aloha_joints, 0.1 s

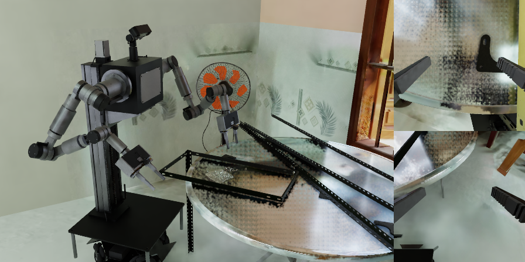R joints 63 -68 -68 -139 28 65 2, 307 -405 102, 78 -1 -63, 1 -100 3, 92. L joints -116 -96 128 -104 -7 115 -29, 463 218 59, 23 -8 -97, -23 -97 2, 92. Camera 947 -1675 845, -32 88 -34, 94 34 0
[-2.027, -1.676, 2.229, -1.818, -0.130, 2.005, -0.500, 1.00, 1.107, -1.193, -1.185, -2.430, 0.496, 1.137, 0.033, 1.00]

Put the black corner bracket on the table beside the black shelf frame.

[-2.064, -1.739, 2.338, -1.673, -0.123, 1.916, -0.532, 1.00, 1.111, -1.187, -1.176, -2.434, 0.506, 1.143, 0.034, 1.00]
